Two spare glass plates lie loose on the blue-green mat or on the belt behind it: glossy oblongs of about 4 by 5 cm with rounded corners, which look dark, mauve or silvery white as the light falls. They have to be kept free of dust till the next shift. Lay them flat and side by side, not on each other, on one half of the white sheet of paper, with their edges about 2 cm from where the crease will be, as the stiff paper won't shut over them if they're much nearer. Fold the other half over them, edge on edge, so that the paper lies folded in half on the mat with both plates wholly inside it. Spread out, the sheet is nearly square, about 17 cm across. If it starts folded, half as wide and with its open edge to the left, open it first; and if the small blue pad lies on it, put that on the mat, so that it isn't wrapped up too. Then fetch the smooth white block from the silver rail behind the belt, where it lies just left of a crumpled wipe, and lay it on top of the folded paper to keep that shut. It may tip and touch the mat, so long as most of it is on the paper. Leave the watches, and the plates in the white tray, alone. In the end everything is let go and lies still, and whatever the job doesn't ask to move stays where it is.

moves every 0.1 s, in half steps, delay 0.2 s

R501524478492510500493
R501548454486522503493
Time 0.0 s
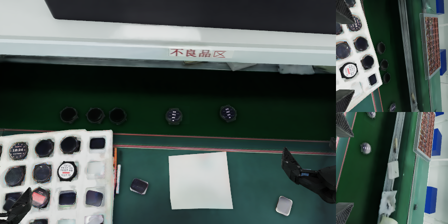C567 R581667304485556581598498520108e568657180 L413672282525558577596497471109e419634153

R494576426478532505482
R493594408470540506485e425492456
R488600403468542508478e449480451
R488598405470540508484
R506602395468544506479
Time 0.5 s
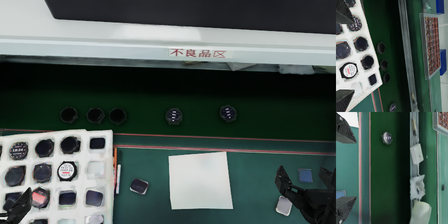C567 R581684289504570571600502493090e557656172 L413672282525558577596497471109e419634153

R509610385464548506485
R508596397468542506485
R503578418474532506491e504474468
R498542458486512503495
R497512488
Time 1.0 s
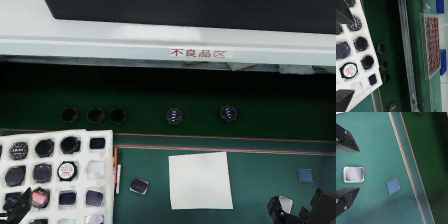C567 R581705267521585549591501459065e555649162 L413672282525558577596497471109e419634153

hold
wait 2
R507512518
R514522535500498500500
R517524543e552512529
R516524539502496500500e561504522
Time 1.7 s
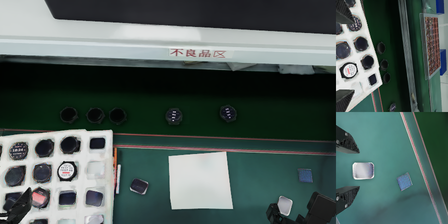C567 R582710266521587545590500457062e557649162 L413672282525558577596497471109e419634153

R509516519
R500504508
R498500504
hold
hold
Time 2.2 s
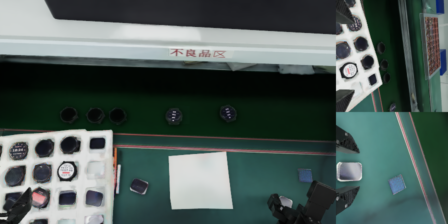C567 R585714272521586546591500458062e565650166 L413672282525558577596497471109e419634153

R500504500
R500510500
R500514500
R498514498e542482494
R498514498e550478493
R500518494
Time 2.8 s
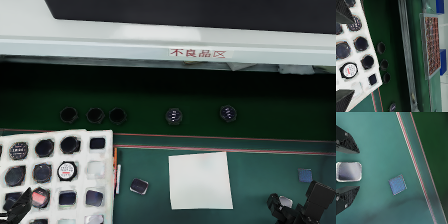C567 R585716272521586546591501458062e566650166 L413672282525558577596497471109e419634153

R498516496
R500510498
R500510498e530486498
R500512498e534484500
R500516494
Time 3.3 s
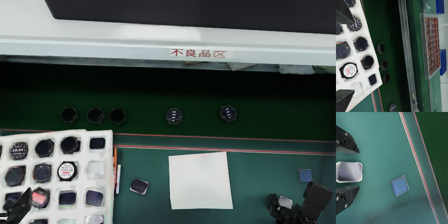C567 R585719272521586546591500458062e572647165 L413672282525558577596497471109e419634153

R498514496
R500500500500500500500
R500500500
hold
hold
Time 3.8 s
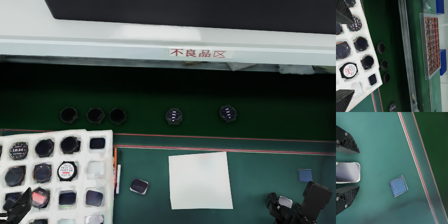C567 R585719273521586547591500458062e576645165 L413672282525558577596497471109e419634153

hold
R500496498500500500467
R500492498500500500467
R500496498500500500475
R500500498500500500490
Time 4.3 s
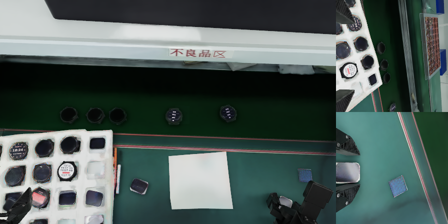C567 R585719273521586547591500458047e576645165 L413672282525558577596497471109e419634153

R500500498500500500492e508494500
R500500498500500500492
R500500498500500500492
hold
hold
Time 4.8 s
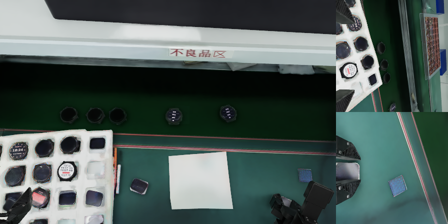C567 R585718273521586547591501458037e577645165 L413672282525558577596497471109e419634153

R492470502500498500490
R486438503
R439448522502482498490
R392476534502466498490
R360496536500458502490
R360500538500460502490
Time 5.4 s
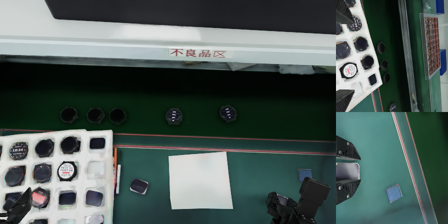C567 R576711274518586548594499466037e577646167 L413672282525558577596497471109e419634153

R360502538500460500490
R360502540502460500490
R390500533502468502490
R417500525500476502490
R461498514500488500490
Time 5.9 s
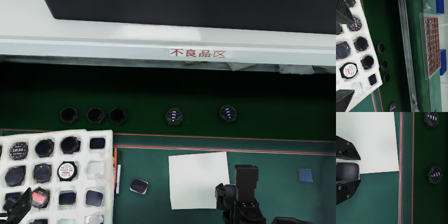C567 R542712282500587550600500501037e577654181 L413672282525558577596497471109e419634153

R485496509
hold
hold
hold
hold
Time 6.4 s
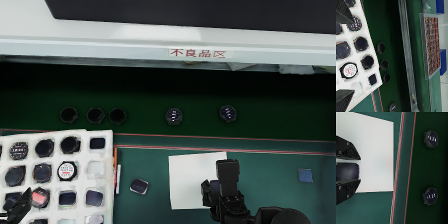C567 R534712285496587550600500509037e575657187 L413672282525558577596497471109e419634153

R498516498
R496530496500502500490
R498532492
R498526494
R502514498500500500514
R500506498500500500507
R500502498500500498505
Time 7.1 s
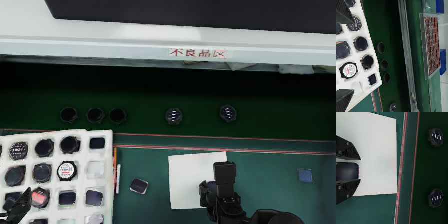C567 R534717285496586550600500507038e576657186 L413672282525558577596497471109e419634153

hold
hold
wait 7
R494470500500496500500
R486442499500490500500
R448452505502466502500
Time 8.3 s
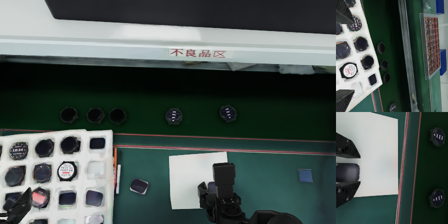C567 R534717284496587549600499508044e577657188 L413672282525558577596497471109e419634153

R418480503502444502500e557494579
R404492498502434500508e570486602
R406498498502432498507
R404498498502432498509
R406496500502434498506
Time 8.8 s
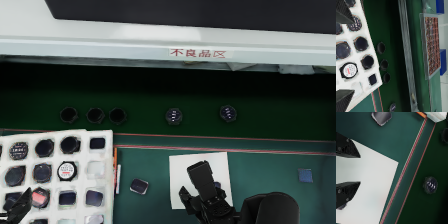C567 R516710282476587544588501547047e584656203 L413672282525558577596497471109e419634153

R406494500502434498507e520462637
R408496499504434498505e511452644
R430498504504446498505
R446498499502458498500
R472498502502478498500
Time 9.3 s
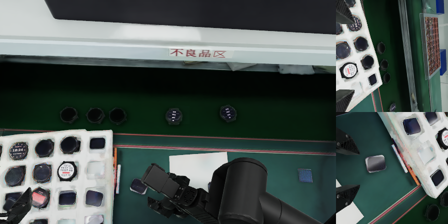C567 R491710281455586523547501588057e588650233 L413672282525558577596497471109e419634153

R490496503502494500500
hold
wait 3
R482512503
R465522510
R455528511
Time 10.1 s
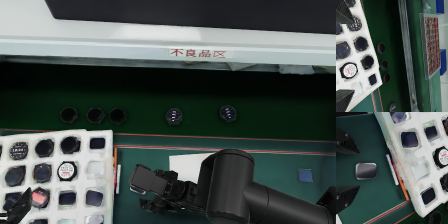C567 R486710281453587518535500594060e586646243 L413672282525558577596497471109e419634153

R457528511
R474528506e481498517
R488526501e497494512
R502516502500498498469
R504506500500498498469
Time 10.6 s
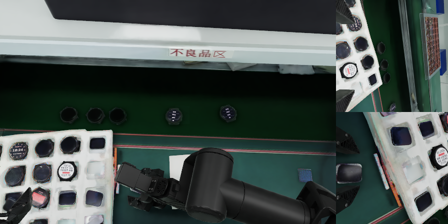C567 R477717283453586518535500594060e579648246 L413672282525558577596497471109e419634153

R502500502500500500476
R500502500500500500491
R500502500500500500492
R500502500500500500492
R500502500500500500492
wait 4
R506470500500502500490
R512440501500506500490
R551448521502534502490
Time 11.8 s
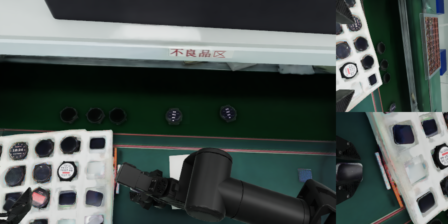C567 R478717283453587517535500594037e580648245 L413672282525558577596497471109e419634153

R590474533502558502490
R616500525498568502490e538526398
R616506525498568502490e538514406
R622510525498566500490
R618508523498568502490
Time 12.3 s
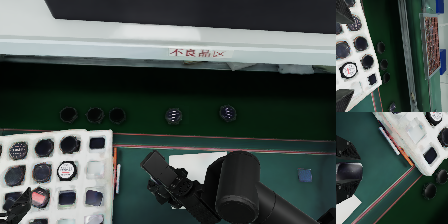C567 R496709290464586536569499572037e584653230 L413672282525558577596497471109e419634153

R618508523498568500490
R617510521498566500490
R593508519498554502490
R573508512498542502490
R536502506498522500490e483510477
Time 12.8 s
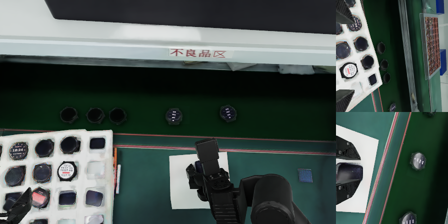C567 R526711297490586550598499522037e588654211 L413672282525558577596497471109e419634153

R512502499498508500490e485508489
hold
hold
hold
hold
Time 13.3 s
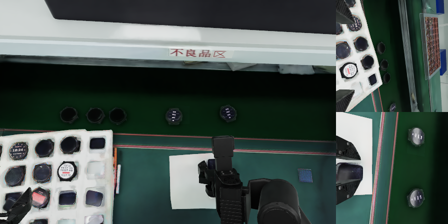C567 R533712298496587550600500507037e586656207 L413672282525558577596497471109e419634153

R501512516500512500490
R502524528500524500490
R497528520500518500490
R494526508500508500490
R496514502500502500514
R496504500500500502507
hold
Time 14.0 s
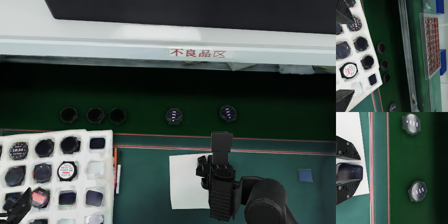C567 R534717302503586550600499495038e580659207 L413672282525558577596497471109e419634153

hold
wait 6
R496474500
R492446498
R442454495506498500494
R395478490510498499494
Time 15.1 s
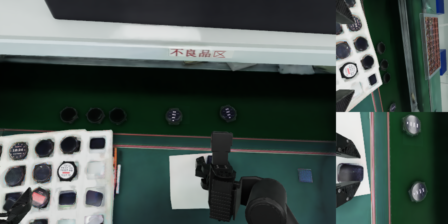C567 R533714302503587550600500495044e578659207 L413672282525558577596497471109e419634153

R362496476508498504490e409530487
R366498478508498504493e411524489
R397502478504498502493
R423502483502498502500
R462500494
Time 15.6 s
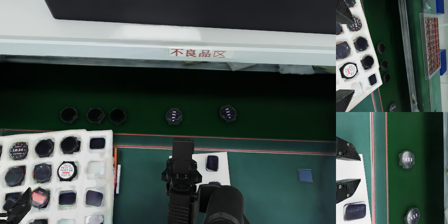C567 R509710299504582557600499495034e564664206 L413672282525558577596497471109e419634153

R484500497
hold
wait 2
R501504478500490500500
R505508456500480500500
R508524457500482498500
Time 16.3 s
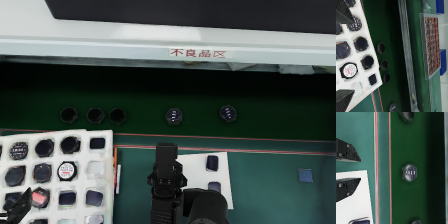C567 R502710297502582557600500496031e560665206 L413672282525558577596497471109e419634153

R504536472500490498500
R501534484
R499530490
R500516496498498500469
R500506496498498500469
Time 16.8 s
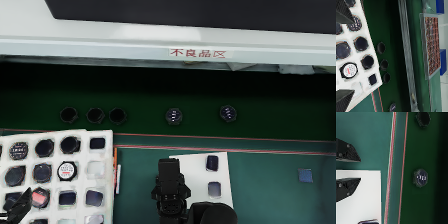C567 R503716291497581558600500506031e567663202 L413672282525558577596497471109e419634153

R500502498500500500479
R500502500500500500492
R500502498500498500492
R500502498500498500492
hold
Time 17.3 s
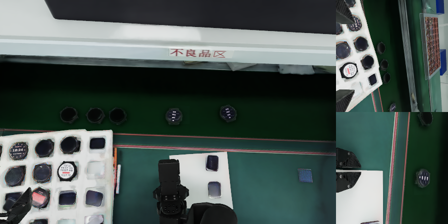C567 R503717291497582558600500506009e568663202 L413672282525558577596497471109e419634153

hold
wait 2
R506470500499500516492
R512438499498500532492
R541422508498502538492
R557424509498502540492
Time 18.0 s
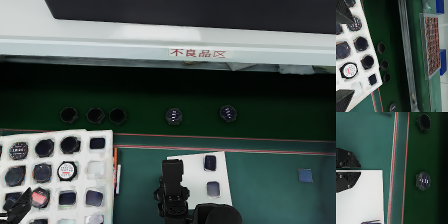C567 R502713290489582556599508508009e572661201 L413672282525558577596497471109e419634153

R579436513500504538492
R589448511498504538492e587436449
R601470510498504536492e579428443
R607486510498504536492
R611512505496504536492
